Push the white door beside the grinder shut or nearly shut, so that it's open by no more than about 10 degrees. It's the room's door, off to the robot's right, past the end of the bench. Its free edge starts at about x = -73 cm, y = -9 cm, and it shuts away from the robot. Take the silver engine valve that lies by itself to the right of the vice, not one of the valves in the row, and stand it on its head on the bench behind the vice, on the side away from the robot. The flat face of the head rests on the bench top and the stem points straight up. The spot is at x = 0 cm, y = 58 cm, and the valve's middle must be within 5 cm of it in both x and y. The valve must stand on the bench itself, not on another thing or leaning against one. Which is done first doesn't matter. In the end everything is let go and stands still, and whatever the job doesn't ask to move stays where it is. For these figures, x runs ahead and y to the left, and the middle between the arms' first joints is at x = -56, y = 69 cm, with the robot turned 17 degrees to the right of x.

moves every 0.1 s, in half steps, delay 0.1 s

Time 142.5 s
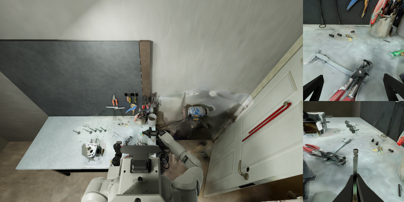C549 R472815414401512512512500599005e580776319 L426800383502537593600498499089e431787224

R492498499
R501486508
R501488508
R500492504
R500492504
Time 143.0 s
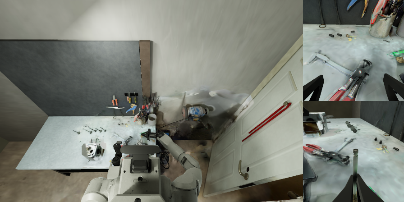C549 R469817412401510512513501599005e578778318 L426800383502537593600498499089e431787224

R500494502
R500496502
hold
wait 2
R500512500500500500506
R500522500
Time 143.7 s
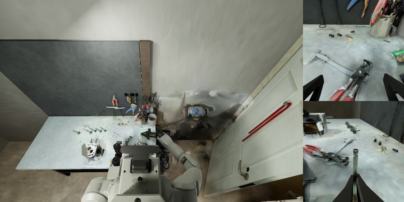C549 R469817413401509513513500599005e577778318 L426800383502537593600498499089e431787224

R500526498
R498524498
R496518496
R496516496
R498512496
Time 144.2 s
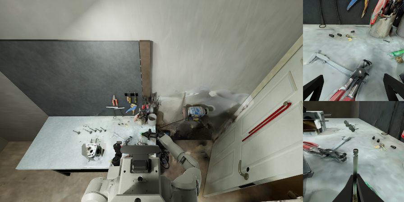C549 R471820414401509514514500599005e576778318 L426800383502537593600498499089e431787224

R498510496
R498506496
R498504496
R498504498
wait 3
R500500498500500500531
R500500498500500500531
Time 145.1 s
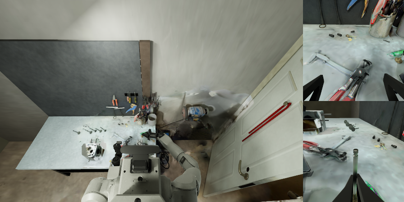C549 R470821414401509513513500599010e575778318 L426800383502537593600498499089e431787224

R500500500500500500520
hold
hold
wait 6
R520494498
R539488496
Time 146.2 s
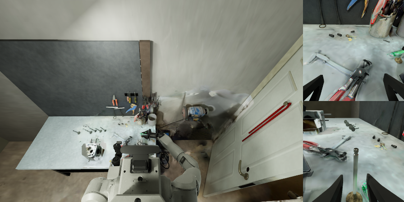C549 R470821414401509513513500599035e577778318 L426800383502537593600498499089e431787224

R569474495500502500500
R603468499498506500500
R627458500500522500500
R591474498500520500500
R590470486498526504500
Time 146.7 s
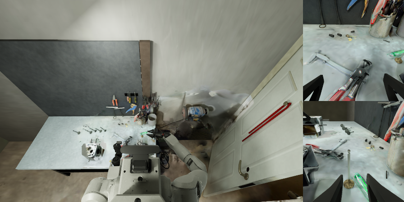C549 R488811414402507520520498598035e589775312 L426800383502537593600498499089e431787224

R560482488498518502500
R556476480500524504500e544496430
R561482491500530502500e538498432
R575462492501542508500e549490415
R567476479499534506500
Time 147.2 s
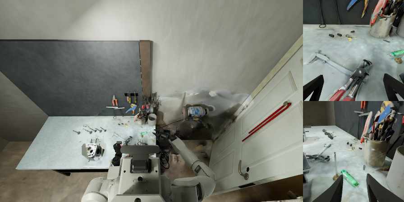C549 R504802415410502544544498590035e601772298 L426800383502537593600498499089e431787224

R577482478500536504500
R566478485502534502500
R570464481504536504500
R562474485502532504500
R574464484504536504491
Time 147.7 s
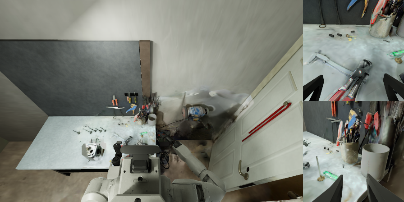C549 R521795412429498571571499571035e611768282 L426800383502537593600498499089e431787224

R562476483500530502491
R569474473500534502495e519484438
R560476484502530502500e512490449
R581464481504540502496
R559480476500530500495
